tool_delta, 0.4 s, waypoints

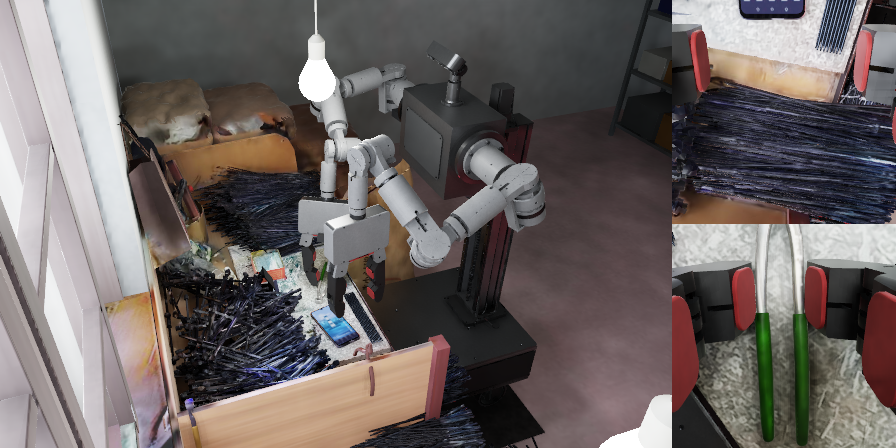R -40 1270 1514, -5 97 -25, -98 0 19, 43. L 57 1121 1249, 1 100 -3, 88 0 48, 106. Camera 1288, 0 56 83, 100 0 0

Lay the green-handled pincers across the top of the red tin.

R499500505500500500473 L500500500
